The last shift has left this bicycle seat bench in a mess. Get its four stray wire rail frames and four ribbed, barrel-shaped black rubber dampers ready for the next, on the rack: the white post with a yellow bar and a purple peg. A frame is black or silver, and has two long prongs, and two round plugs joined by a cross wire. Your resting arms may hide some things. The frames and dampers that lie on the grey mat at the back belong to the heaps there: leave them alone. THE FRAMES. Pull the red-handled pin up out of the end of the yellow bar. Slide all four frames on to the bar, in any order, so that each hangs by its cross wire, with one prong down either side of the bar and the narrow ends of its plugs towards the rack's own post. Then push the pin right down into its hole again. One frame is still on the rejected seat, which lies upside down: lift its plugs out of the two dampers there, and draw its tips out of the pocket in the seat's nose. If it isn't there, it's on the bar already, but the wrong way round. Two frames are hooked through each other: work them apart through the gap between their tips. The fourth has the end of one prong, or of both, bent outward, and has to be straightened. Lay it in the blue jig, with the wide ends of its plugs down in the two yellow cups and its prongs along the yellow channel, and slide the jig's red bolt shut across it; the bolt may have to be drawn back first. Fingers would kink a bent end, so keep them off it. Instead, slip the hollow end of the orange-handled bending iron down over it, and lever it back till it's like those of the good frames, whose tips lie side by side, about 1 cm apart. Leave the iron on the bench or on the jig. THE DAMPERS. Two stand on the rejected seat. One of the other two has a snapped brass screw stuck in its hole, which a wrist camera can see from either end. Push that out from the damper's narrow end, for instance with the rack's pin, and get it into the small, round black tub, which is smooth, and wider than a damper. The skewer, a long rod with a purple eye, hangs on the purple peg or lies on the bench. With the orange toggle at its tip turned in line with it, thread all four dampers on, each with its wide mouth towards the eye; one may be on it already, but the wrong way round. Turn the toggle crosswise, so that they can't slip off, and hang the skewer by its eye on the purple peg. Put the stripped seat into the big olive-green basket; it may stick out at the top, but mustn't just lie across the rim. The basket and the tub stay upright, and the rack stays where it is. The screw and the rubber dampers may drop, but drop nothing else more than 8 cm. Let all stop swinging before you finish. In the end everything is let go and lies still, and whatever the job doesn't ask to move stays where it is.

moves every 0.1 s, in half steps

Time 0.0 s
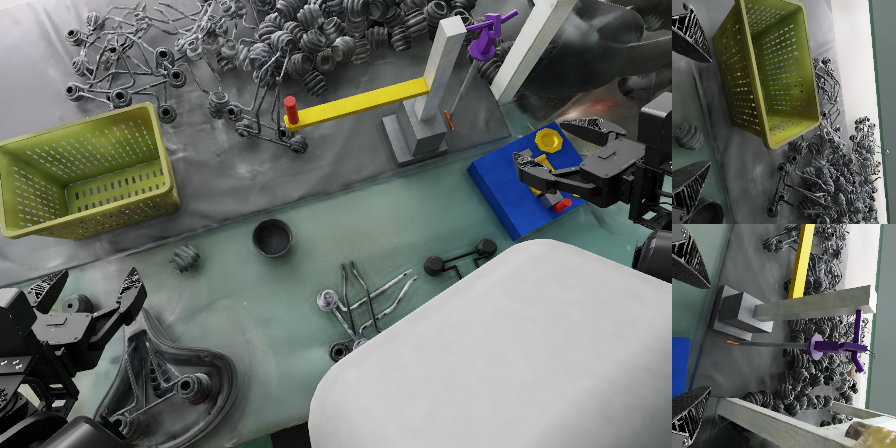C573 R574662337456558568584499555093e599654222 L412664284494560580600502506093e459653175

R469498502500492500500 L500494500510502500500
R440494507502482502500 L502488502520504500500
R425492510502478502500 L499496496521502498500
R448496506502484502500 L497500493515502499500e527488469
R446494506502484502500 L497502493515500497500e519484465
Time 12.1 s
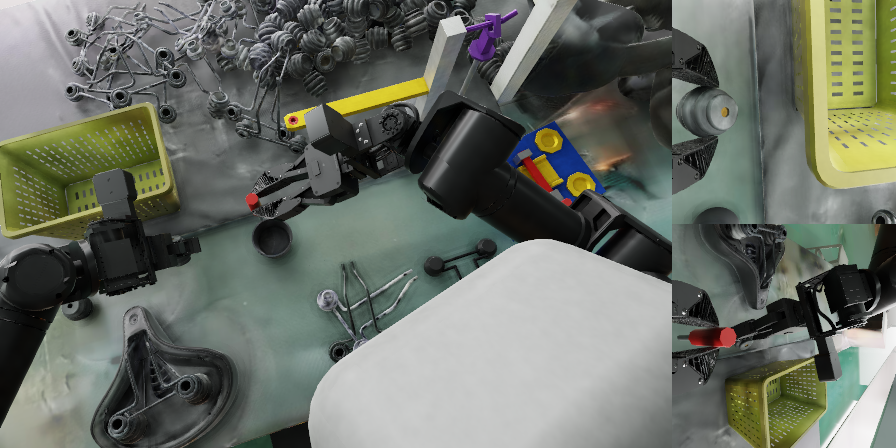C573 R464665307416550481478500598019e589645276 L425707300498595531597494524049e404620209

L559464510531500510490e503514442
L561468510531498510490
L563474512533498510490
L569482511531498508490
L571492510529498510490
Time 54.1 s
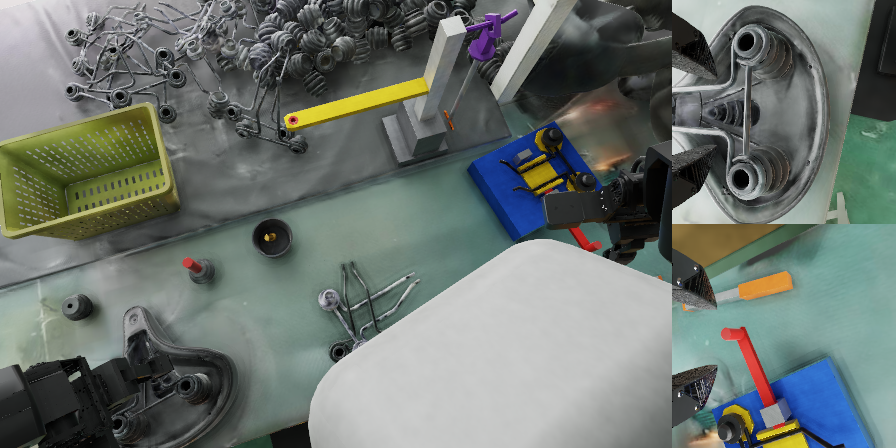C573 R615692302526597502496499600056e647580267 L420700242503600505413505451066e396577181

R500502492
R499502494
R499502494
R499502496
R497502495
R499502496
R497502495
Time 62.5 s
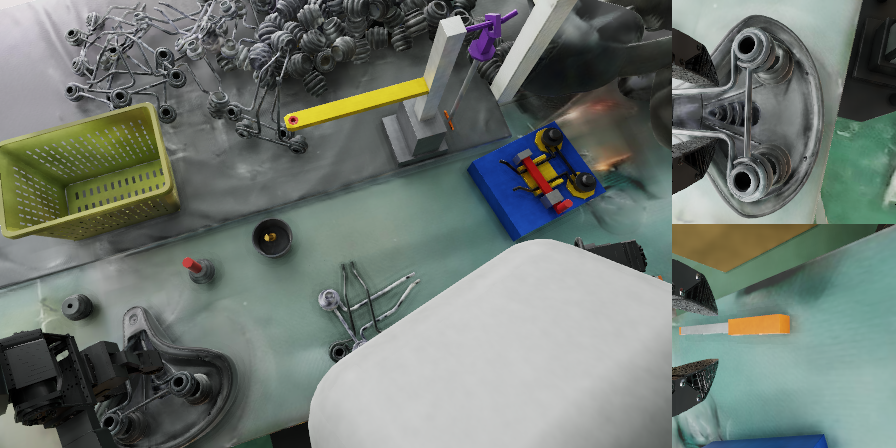C573 R616706285544589507484500599044e644611260 L419697242510599493414506450049e395584185

R505516485
R503514484
R502512488498498498500e500512482
R502512490e500514480
R504510491
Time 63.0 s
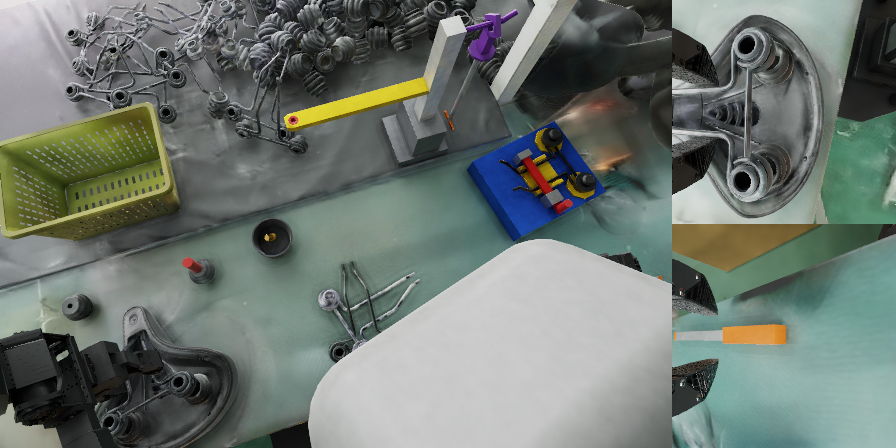C573 R617709283545589508483500598044e644613257 L419697242510599493414506450049e395584185

R504510493
R501508494
R501504496
hold
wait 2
R512528502 L505498493
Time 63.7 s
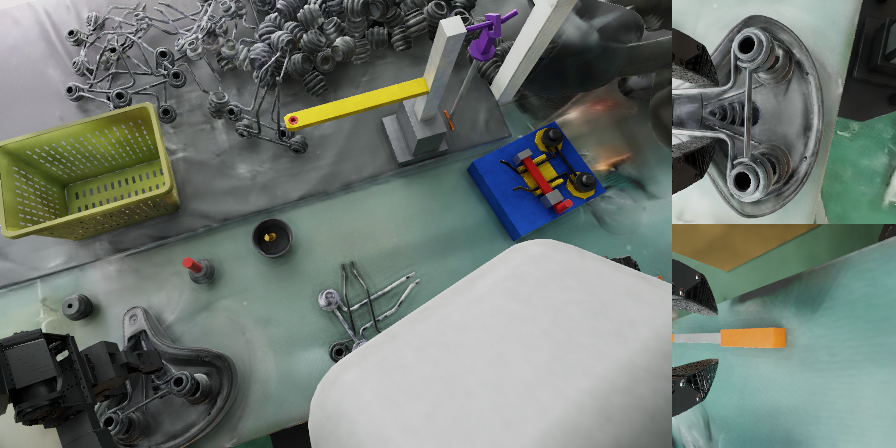C573 R618711282545589508482500598044e644614256 L419697243510599494414506450049e395583185

R526556505 L509496485
R524550503 L508496481
R520538502 L507498475
R518536503e499514473 L509498473
R512522502e501512474 L512494470
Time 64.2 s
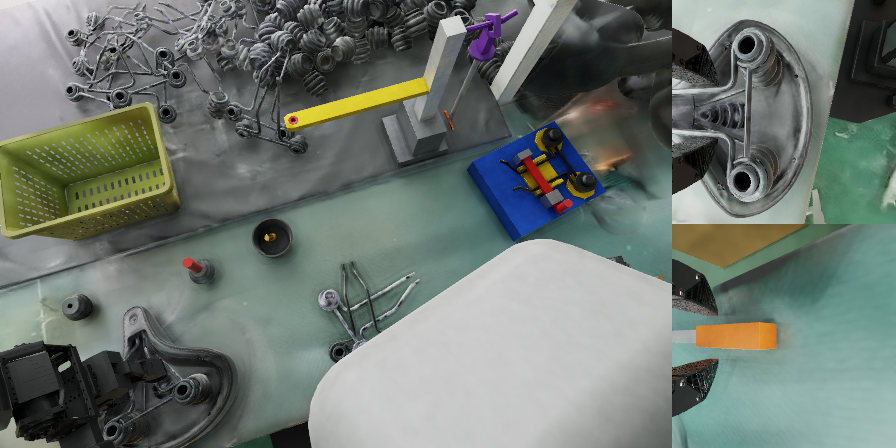C573 R623722283545589508482500598044e644616252 L422695239510599494414506450049e396579183

R507506497 L512492470
L509474477
L503462484
L499462494
L496478497
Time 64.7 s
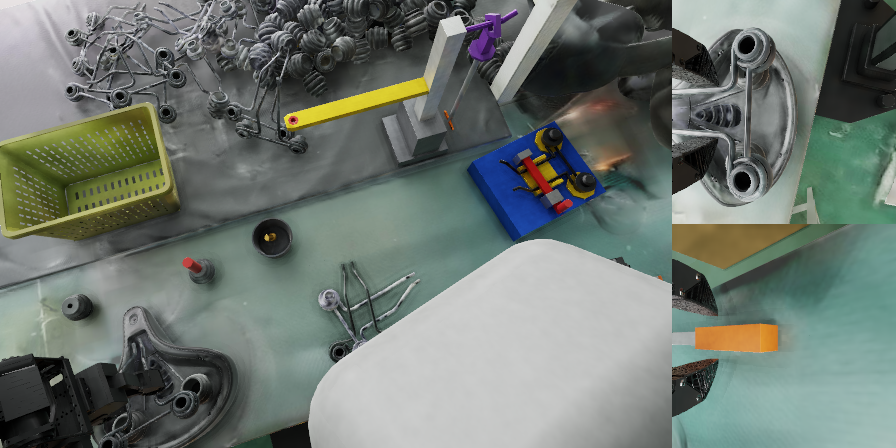C573 R623722283546589508483500598044e644617251 L423689235511599494414506450049e398572180

Re501506484 L498482498
Re500506482 L501480496
R502502498 L498480498
L499484496
L498486498
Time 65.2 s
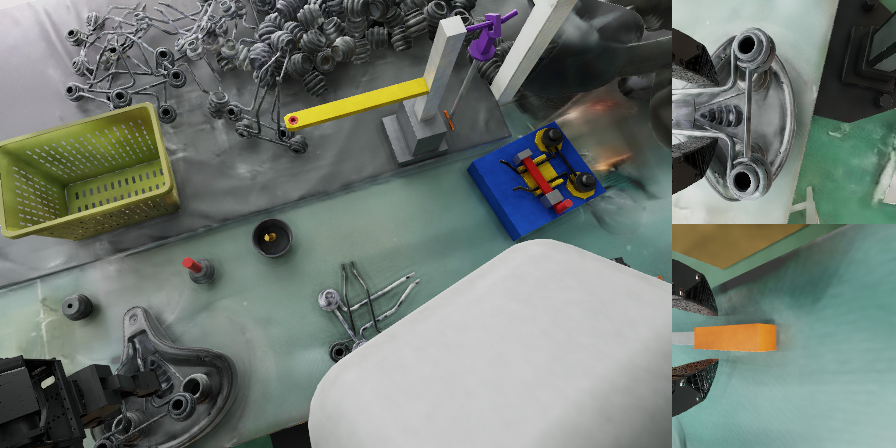C573 R623722283545589508483500599044e644618248 L424684235511599494414506450049e398569179

L498488498
L498488498
Re501504484 L499488496
Re500506482 L498488498
R505500497 L498494498
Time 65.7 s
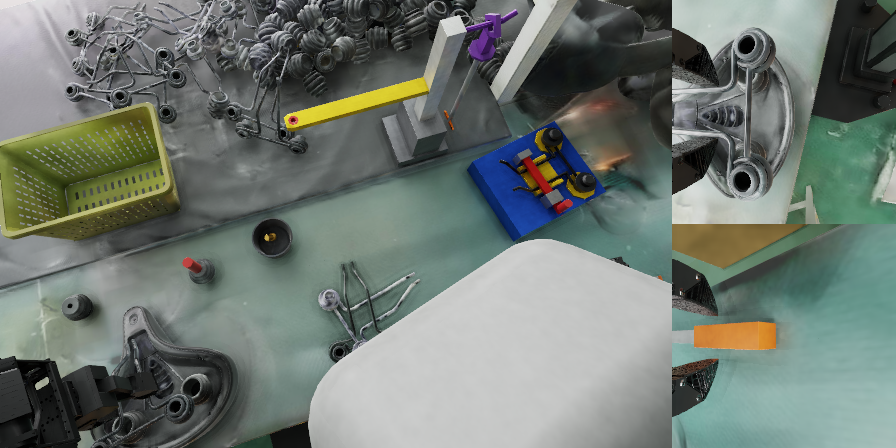C573 R623722283545589508483500598044e644619246 L424682235511599494414506450049e399567178

R502500498
hold
hold
hold
R500500498500500500460
R500500498500500500460
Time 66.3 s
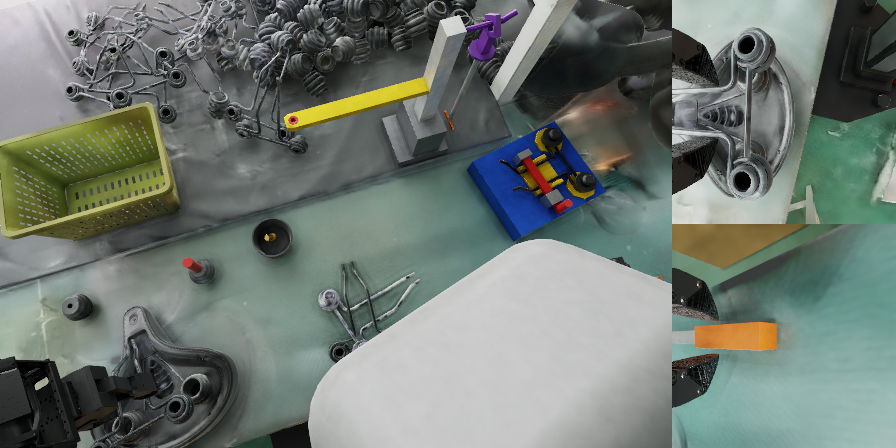C573 R623722283545589508483500599028e644618246 L424682235510599494414506450049e399567178

R500500498500500500467
R500500500500500500479
R500500500500500500479
R500500500500500500479
R500470500 L508486522497492495490
R498440502 L517470546494482491490
R496426507 L520464565498478487490
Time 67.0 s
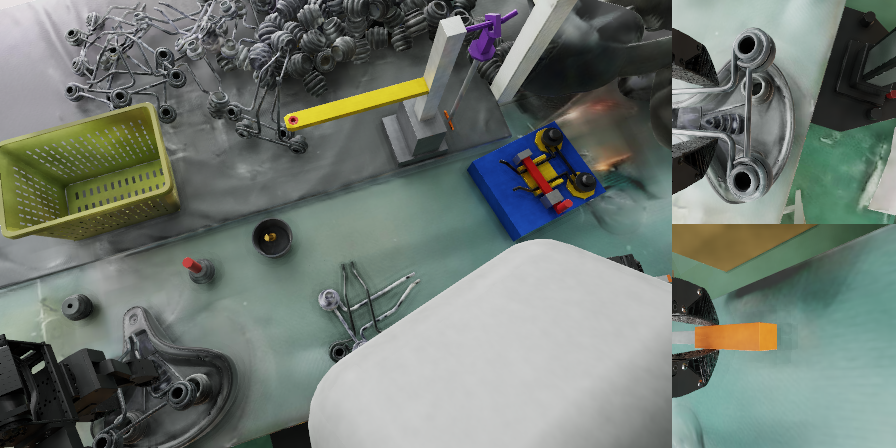C573 R623714283546589507483501599022e646614249 L426678240515598491419508442049e398570180

R497456506 L510480543500488492490
R490458510501502504490e509474504 L510482541499488494490
R483442513500504508490e512464513 L520472553496480489490
R477430524502504509490 L524466566496478487490
R485458515 L512480543500488492490
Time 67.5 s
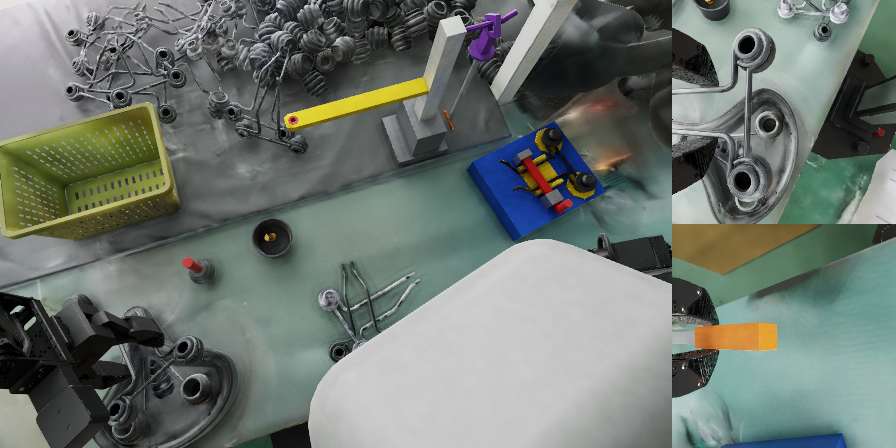C573 R620701286542591506486500599022e648605253 L430671251525596491429511430049e396578184

R475468524499502506490 L514484545500488492490
R463462532498504508490 L519478557496480489490
R454452550504504511490 L527474572499478485490
R471470531503502507490 L515484546502488492490
R467474532503502507490 L517488548500488492490
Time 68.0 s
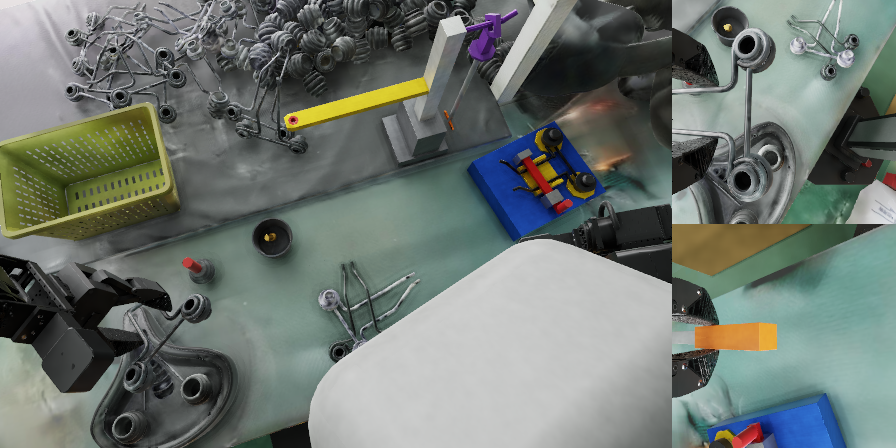C573 R612693292536593504489500599022e647605257 L434667263533594492441514421049e395587189

R456472536500504508490 L523484561496482489490
R450468549502506511490 L530482575498480487490
R467480534501504506490 L519486551500486492490
R468476537503502505490 L519490551500486490490
R458474539501504506490 L522490563498482489490
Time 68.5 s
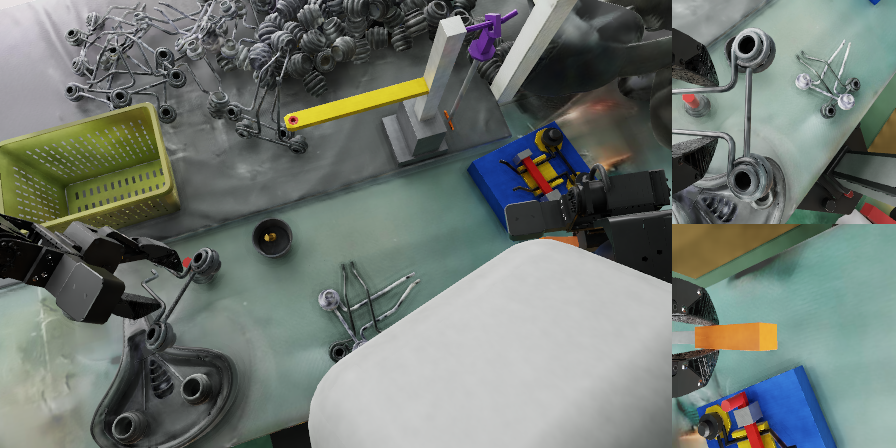C573 R601688299529596501494501600022e644606265 L439665277542591494455515412049e395598197

R450468549502504509490 L530490573496480487490
R466476538 L520490553500488490490e510540533
R464476538503502507490 L520492553500486490490
R456476538498504508490 L522496563496480489490
R448472547502506509490 L529496573496480487490
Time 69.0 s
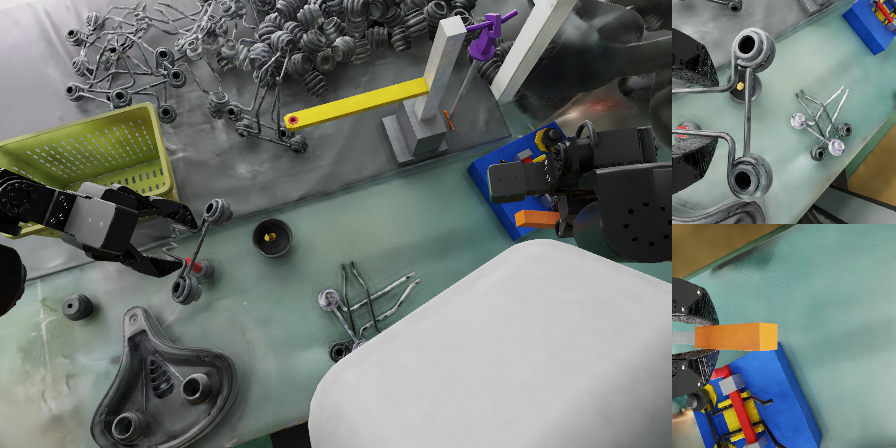C573 R590682308523597500497501600022e638603277 L445664292551586499471516405049e398609208

R464480536503504507490 L519498551498488491490
R465480534501502506490 L519502549498488491490
R454478538500504508490 L523504561496482489490
R444476546502506511490 L529504571496478487490
R466484530503504507490 L521502549498486489490
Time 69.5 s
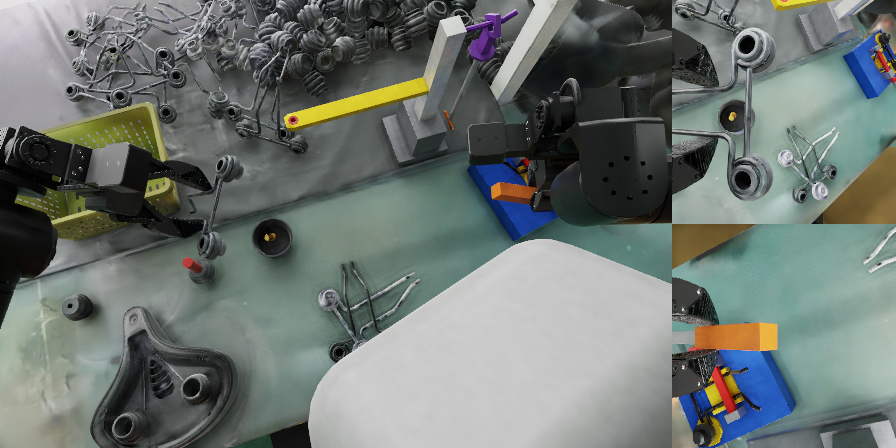C573 R579677317516599499501501600022e631603286 L450665306558581504487514402049e403615218

R463482533502504509490 L519506549498486489490
R450482539500506510490 L523510561496480489490
R442476548502506511490 L529512569496480487490
R464484530503504507490 L518506542498488491490
R464484530502504509490 L517512540498486491490
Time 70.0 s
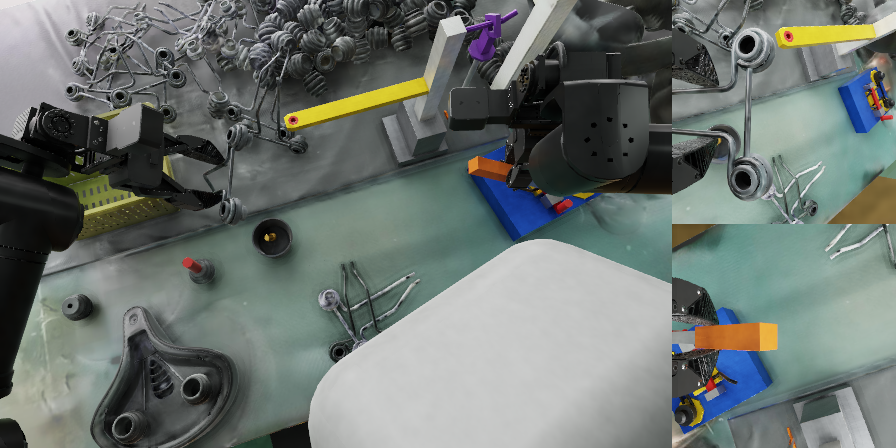C573 R569674325508600499505500600022e625604291 L455668319563577510503511401049e408620226

R450484535502506511490 L520520555496480489490
R441482543502506511490 L527524562494480487490
R464488528501504506490 L517514540498488491490
R464488530502504509490 L515516540498486491490
R452488539502506511490 L518524552496480489490
